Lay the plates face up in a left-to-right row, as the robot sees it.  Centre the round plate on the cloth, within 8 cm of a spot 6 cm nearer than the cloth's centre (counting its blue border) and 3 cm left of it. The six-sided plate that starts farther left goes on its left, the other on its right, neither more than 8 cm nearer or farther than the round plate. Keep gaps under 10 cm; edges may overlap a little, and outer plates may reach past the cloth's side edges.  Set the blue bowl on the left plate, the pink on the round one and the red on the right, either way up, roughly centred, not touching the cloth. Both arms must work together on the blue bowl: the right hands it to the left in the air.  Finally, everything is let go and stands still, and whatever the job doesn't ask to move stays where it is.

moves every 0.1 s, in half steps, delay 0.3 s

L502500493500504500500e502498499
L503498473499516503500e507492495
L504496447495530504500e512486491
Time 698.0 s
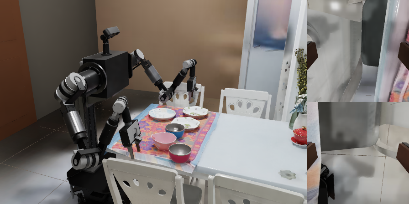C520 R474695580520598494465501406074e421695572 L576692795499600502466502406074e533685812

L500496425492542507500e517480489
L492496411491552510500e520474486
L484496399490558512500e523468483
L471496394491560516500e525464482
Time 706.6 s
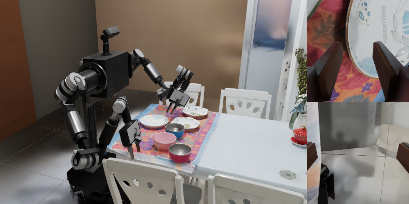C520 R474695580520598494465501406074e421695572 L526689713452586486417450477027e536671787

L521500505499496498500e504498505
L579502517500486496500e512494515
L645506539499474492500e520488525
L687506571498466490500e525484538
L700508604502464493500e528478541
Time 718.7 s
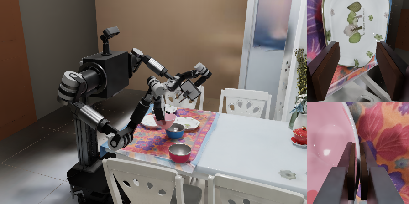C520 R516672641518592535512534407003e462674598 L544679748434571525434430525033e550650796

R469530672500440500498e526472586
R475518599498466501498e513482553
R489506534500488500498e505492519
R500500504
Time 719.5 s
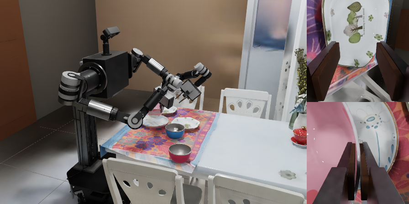C520 R512679695492592540567534434003e471667623 L544679748434571525434430525033e550650796

R498524501
R498528501
R500528500
R499522498e487520516
R497522499e486522518
R497526503
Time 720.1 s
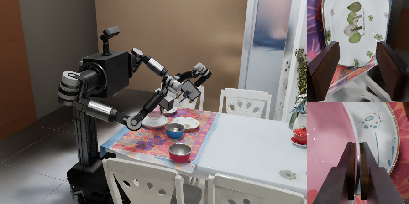C520 R512685695492591540567534434003e469670623 L544679748434571525434430525033e550650796

R498528501
R498528501
R500522500
R499514498
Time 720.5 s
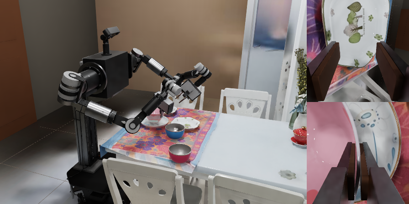C520 R512690695492591540567534434003e467674624 L544679748434571525434430525033e550650796

R500510500
R500506500498500501531e495506510
R500502500498500501531e497504510
R499500503500500500512
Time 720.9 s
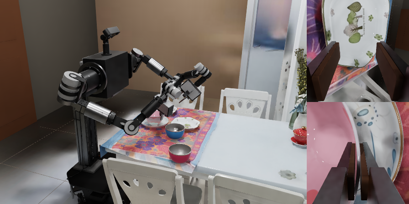C520 R512693695492591540567535434004e465676624 L544679748434571525434430525033e550650796

hold
hold
hold
R503466486
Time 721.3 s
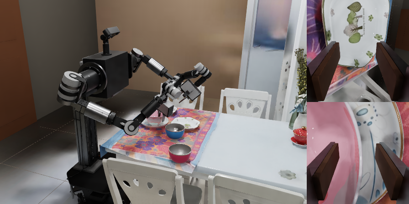C520 R512694695492592539567534434034e466675625 L544679748434571525434430525033e550650796

R507430472
R506430483
R501440497
R500468500
R503494501
Re496504508
